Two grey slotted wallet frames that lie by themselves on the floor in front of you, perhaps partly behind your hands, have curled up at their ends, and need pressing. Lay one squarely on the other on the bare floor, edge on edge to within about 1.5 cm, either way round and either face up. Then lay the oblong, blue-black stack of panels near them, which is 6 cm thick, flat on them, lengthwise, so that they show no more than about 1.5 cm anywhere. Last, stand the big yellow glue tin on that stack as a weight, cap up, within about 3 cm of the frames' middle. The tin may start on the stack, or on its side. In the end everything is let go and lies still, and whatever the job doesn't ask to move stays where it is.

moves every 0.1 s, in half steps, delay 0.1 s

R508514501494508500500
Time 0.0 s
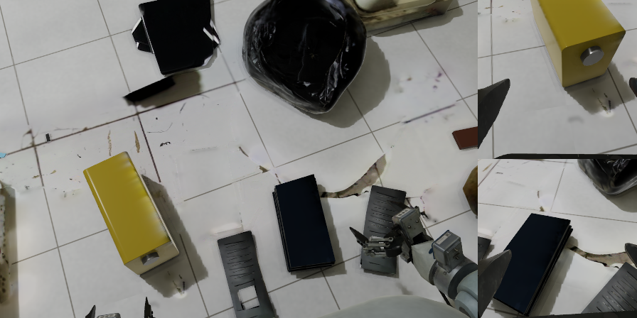C566 R566745326457561567582497557102e635652206 L439746281489560579599500513102e457667138

R518528502488518498500
R529550503480532498500
R535562503473540498500
R536568505470544497500
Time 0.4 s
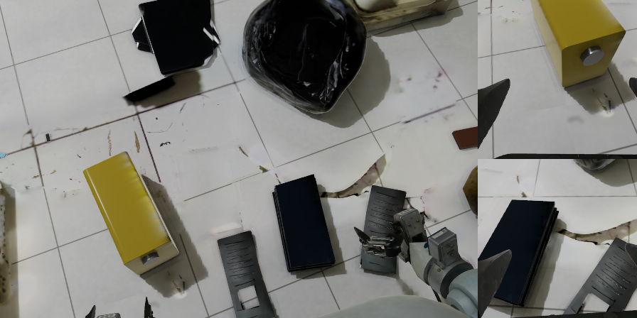C566 R572754326470570565591501541101e631657205 L439746281489560579599500513102e457667138

R540572506470546497500
R539574508470546497500
R541576509470548497500
R538570512471546497500e454572546
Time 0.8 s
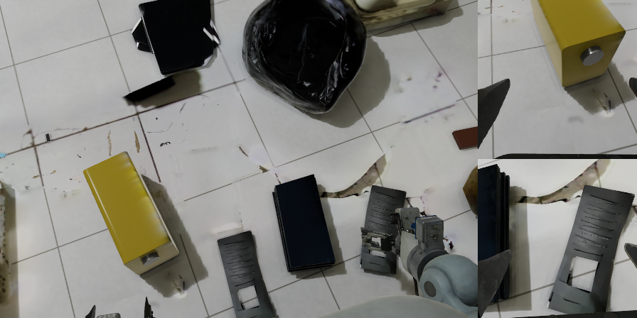C566 R583770326493585552600503507101e620672205 L439746281489560579599500513102e457667138

R536566511473542498500e464562560
R532550510478528495500
R517538505486522498500
R509518505494512498500e498512525
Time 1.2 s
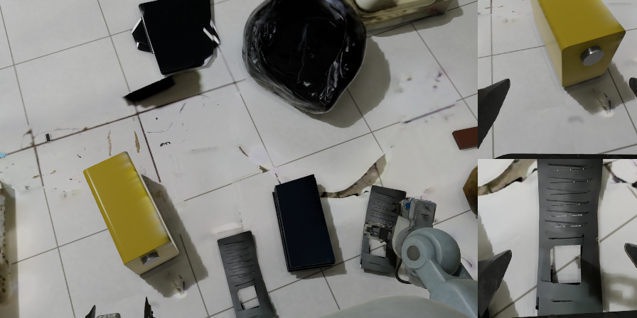C566 R590783327508593536598500480101e612684213 L439746281489560579599500513102e457667138

R501506503e515496517
hold
hold
hold
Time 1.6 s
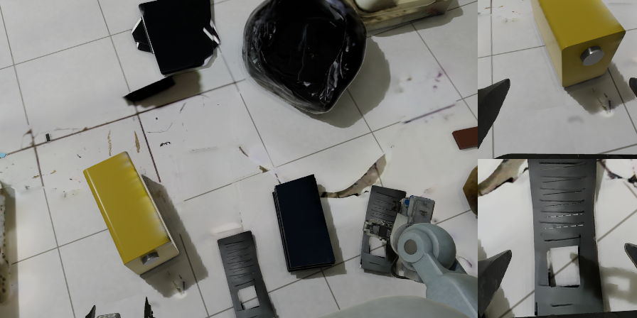C566 R591784327509593535597499477101e611685216 L439746281489560579599500513102e457667138

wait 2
R502518507
R503536511
R505554512e525496546
R506564514e531494556
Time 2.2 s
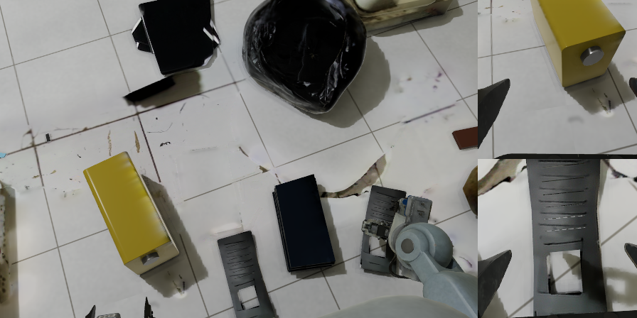C566 R591789329509593535597500477101e611686218 L439746281489560579599500513102e457667138

R509560511
R502554507
R502542507e508502534
R501534504e513496533
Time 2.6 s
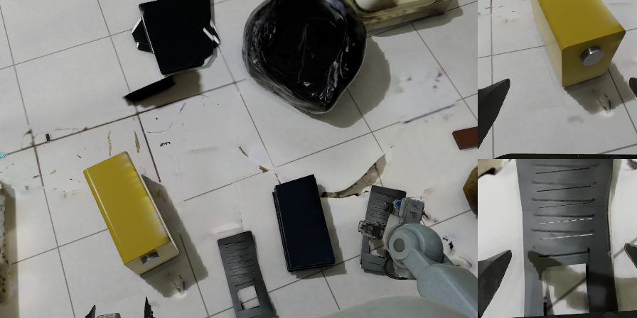C566 R592800332509593535597499477101e614687227 L439746281489560579599500513102e457667138

R504518501
R500506494
R500500494500500500489
R501500492500500500489e520486509
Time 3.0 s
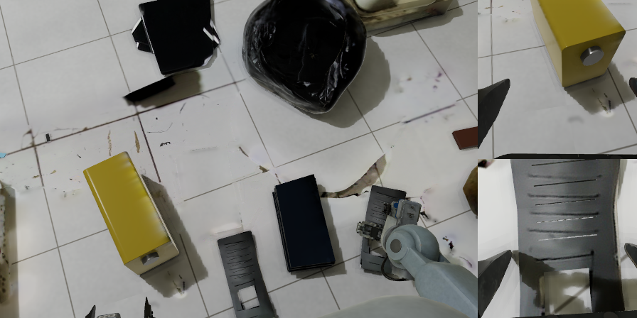C566 R592803332509593535597499477100e616686230 L439746281489560579599500513102e457667138

R502500494500500500475e523484514
R499502491498498499480
R494480492497500501487
R494458494497500501488
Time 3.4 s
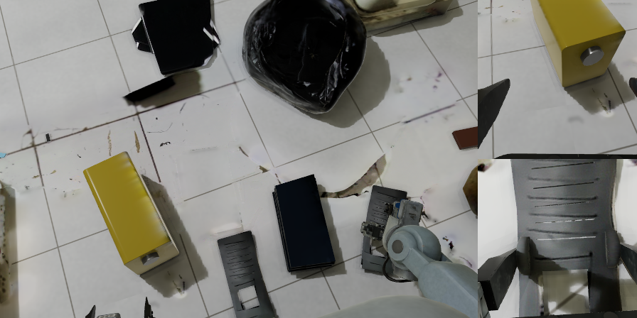C566 R593802331510593534597498477087e619684232 L439746281489560579599500513102e457667138

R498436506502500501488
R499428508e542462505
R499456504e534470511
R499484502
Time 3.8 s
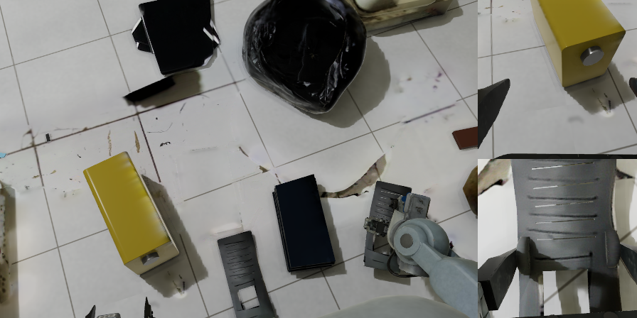C566 R593791332510593534597499476084e624679231 L439746281489560579599500513102e457667138

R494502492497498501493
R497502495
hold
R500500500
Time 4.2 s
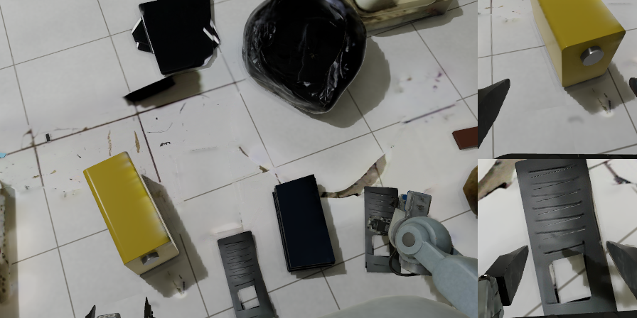C566 R592790332509594534597499477074e625678232 L439746281489560579599500513102e457667138

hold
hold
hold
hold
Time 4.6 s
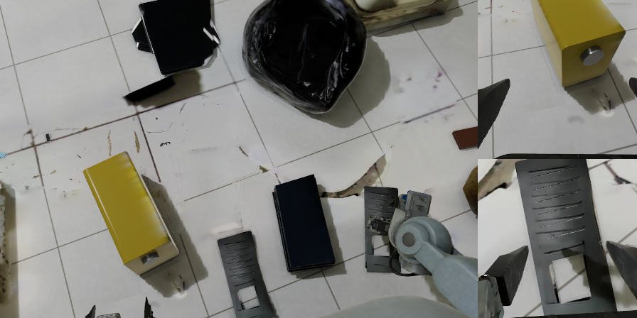C566 R592790332509594534597499477074e625678232 L439746281489560579599500513102e457667138

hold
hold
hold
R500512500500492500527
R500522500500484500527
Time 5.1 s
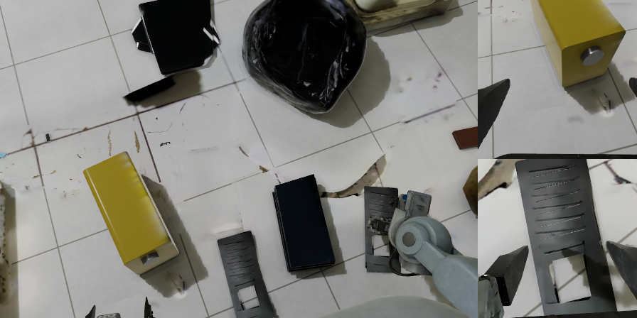C566 R592791332508594534598499478078e626678232 L439746281489560579599500513102e457667138

R506532500501482498519
R506536502501484498505e516486535
R507540504499490497500e507496536
R506540508
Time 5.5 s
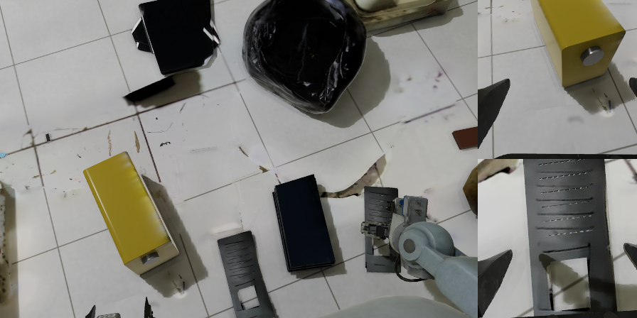C566 R592797332504593535599499490100e628676237 L439746281489560579599500513102e457667138

R501536509
R500530506
R503516503
R501506498
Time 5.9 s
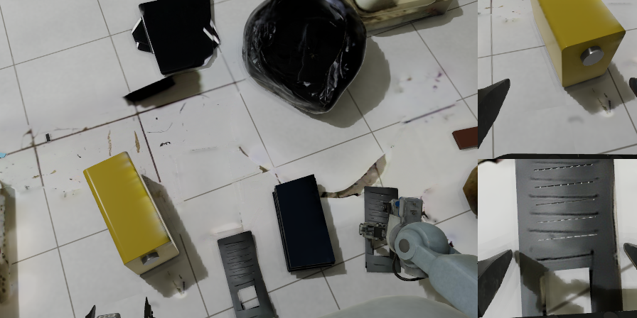C566 R592803333504594535600499491100e626678240 L439746281489560579599500513102e457667138

R500500494502500501490e509490505
R501500492500500500490e511490506
R501502490498498499475
R497504491499500502480
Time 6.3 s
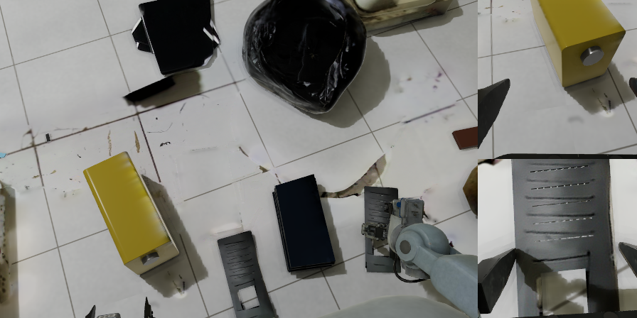C566 R593803333505593536600498491091e627677241 L439746281489560579599500513102e457667138

R497504489497500501486
R497504489497500501488
R497504489497500501488
R497504489498500499488
R497504489
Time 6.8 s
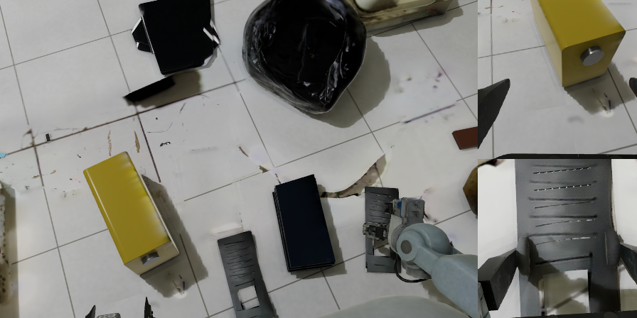C566 R593802333504593536600499491087e627677241 L439746281489560579599500513102e457667138

R497504491
R498504493
R498504493
R497494495
R497482495
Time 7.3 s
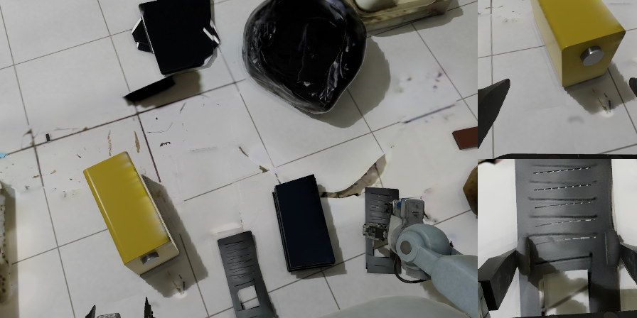C566 R593802332505593535600499491087e628676240 L439746281489560579599500513102e457667138

R499462502
R503444511
R500442515504500501490
R498450512
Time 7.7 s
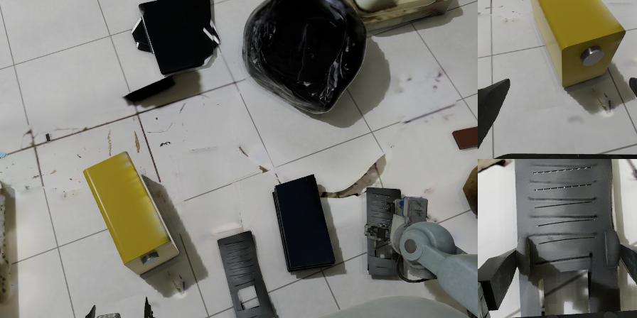C566 R592796331504594534600499491087e630673240 L439746281489560579599500513102e457667138

R501470509e518478510
R501486509e511486512
R502494507
R499494510
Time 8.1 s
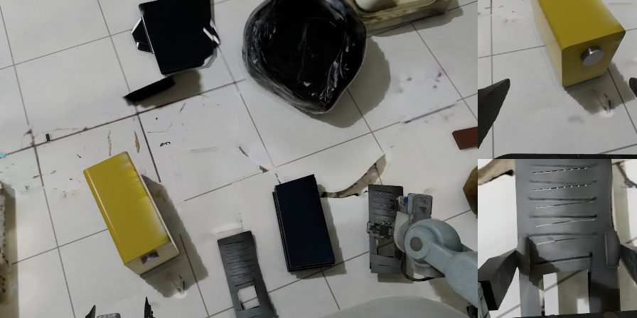C566 R592792331504594534600499491087e633669240 L439746281489560579599500513102e457667138

R500494513
R501494511
R502494507
R503496505
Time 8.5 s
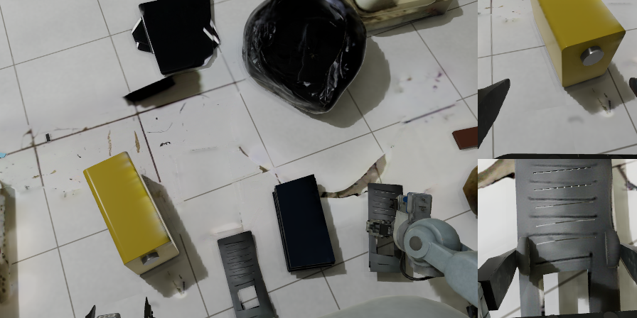C566 R592791332504594535600500491087e633669240 L439746281489560579599500513102e457667138

hold
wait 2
R485488495500498500490
R468476490500496500490
R434464477499490502490
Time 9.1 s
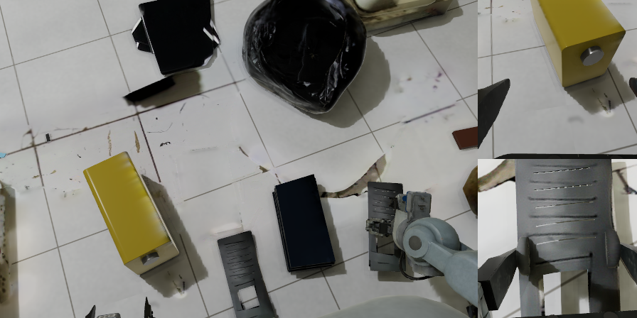C566 R591789332504593536600499492087e633669240 L439746281489560579599500513102e457667138

R410458465497488501490
R388464456497486501490
R372472453499486502490e480526504
R368482454501486503490e470536507
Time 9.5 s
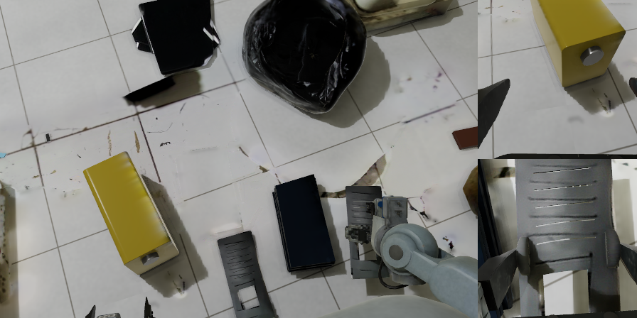C566 R574782325503594535600498499087e631672239 L439746281489560579599500513102e457667138

R367488456501484503490
R368494452499484504490
R370496454499486504490
R372498455499486502490
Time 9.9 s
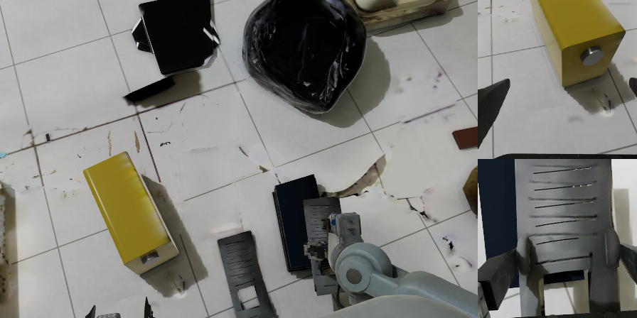C566 R549780317499593536600498509087e623681240 L439746281489560579599500513102e457667138

R370498454497486501490e438552518
R373504456497486501490e435548526
R375510458500484500490
R386532456500486500490
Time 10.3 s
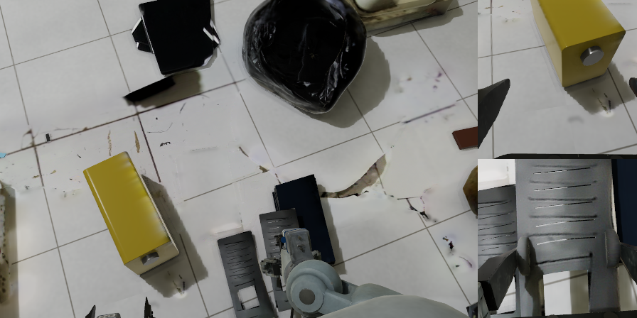C566 R523780309495593536598498518087e610691242 L439746281489560579599500513102e457667138

R394548458498486499490
R432558470498490499490e448524524
R456558480500494500490e467514525
R484560491
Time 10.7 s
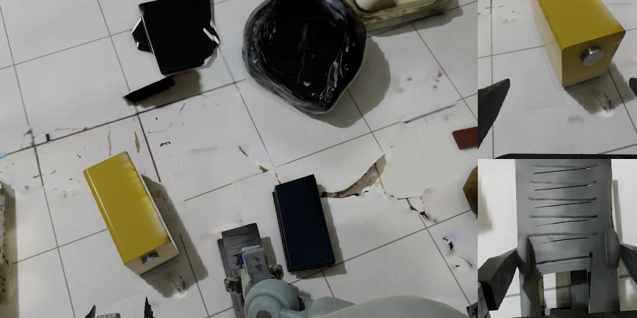C566 R505788302492593535597499526087e597698244 L439746281489560579599500513102e457667138

R487560489
R497554495
R501548496
R501528498498498499515
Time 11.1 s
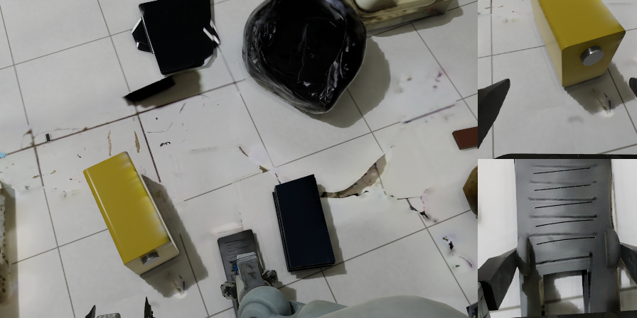C566 R503799301492593535596498526087e593700246 L439746281489560579599500513102e457667138

R499510497498498499515
R497502497500498500512
R499502496
R499502496
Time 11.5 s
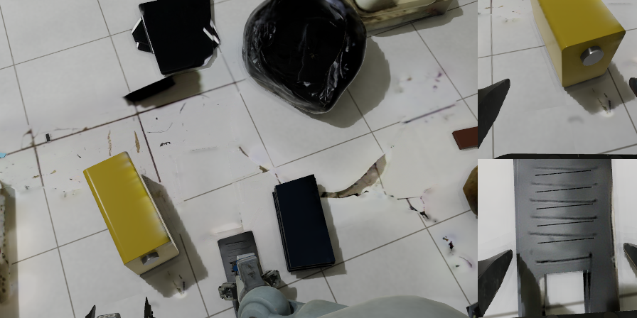C566 R503801301492593535596498527100e592700246 L439746281489560579599500513102e457667138

hold
hold
hold
hold
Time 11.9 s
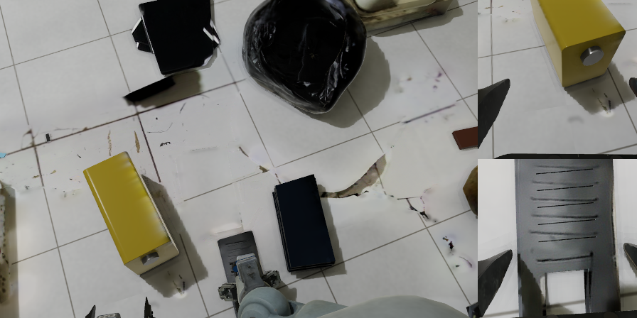C566 R503801301492593535596498527100e592700246 L439746281489560579599500513102e457668138

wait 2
R500482500 L518506510500506500460
R500462500 L535514522498512499460
R510438509499490502500 L563526539496520501460
R523424520499478502500 L582532553497528501460
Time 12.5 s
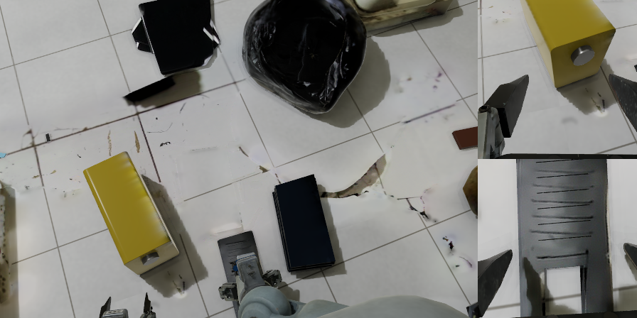C566 R504797301492594534596498529100e596698248 L444748284494561579600501507066e455670140

R549430543503462503500 L598538562498532499460e452558558
R558440554504448508500e621408601 L600542563496534501465e455562570
R577450562505442504500e620384618 L605542565495536503480
R575454562506440502500 L605540567495534503492
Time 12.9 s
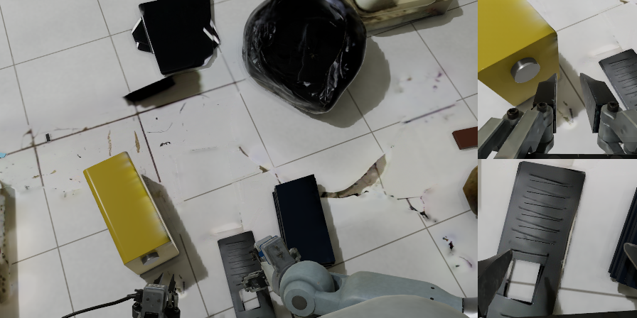C566 R514785307479593530582500557100e615685260 L464756296511563577599501484018e447682152

R572464556503440503500 L605542567496534501500
R578474558503442503500 L604540569496534501500
R583486562504444501500 L601542566496534501500
R585494563504444501500 L603540566496534501500
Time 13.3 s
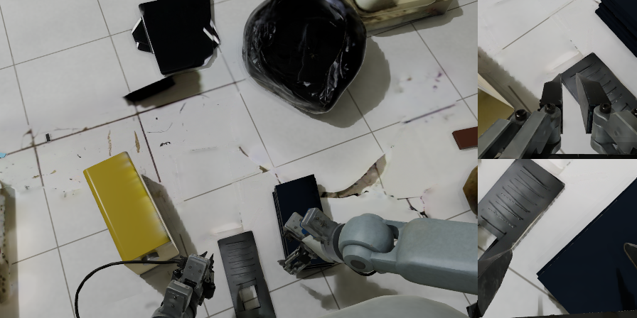C566 R528779317464592518549501587100e630662275 L486764310529566569592501460013e444694171

R587502563504444501500 L601544566495534503500
R591508569504444499500 L602542568495534503500
R588514566503448499500 L594542561495532503500
R584514565504452501500 L585540556495530503500e499514623
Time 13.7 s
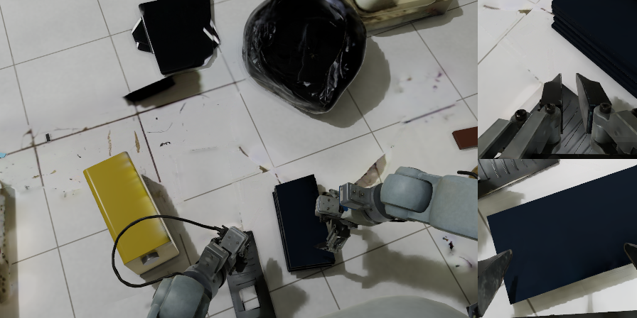C566 R545779326457590502507501600100e633652282 L508772323544568558579500439013e443701194

R563512552504464501500 L560532542497522501500e494504599
R546512540503476499500 L540522532499516502500
R519506521500488500500 L522516511497508501500
R503502509 L508506502
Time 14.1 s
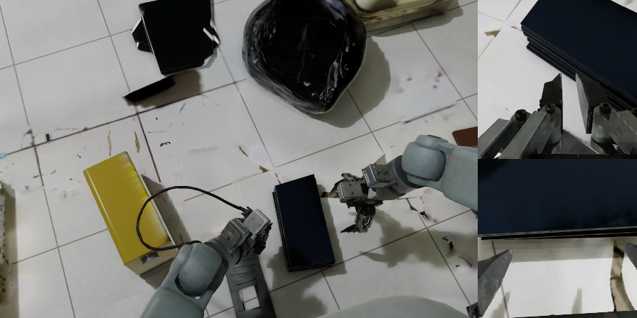C566 R557781334457590493482499598100e630652287 L519777331552569550570499429013e443703211

L501504498
R494498500
R494498500
R494498500
R496500501
hold
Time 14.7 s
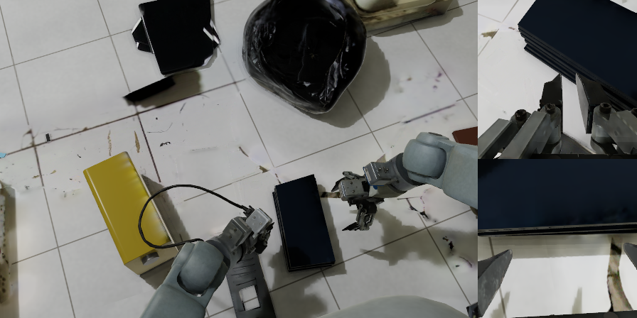C566 R557781334457590493482499598100e629652287 L520778331552570549570499428013e444703213

hold
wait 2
R498522499 L502514501
R494544498 L504530501
R492564493 L502552501
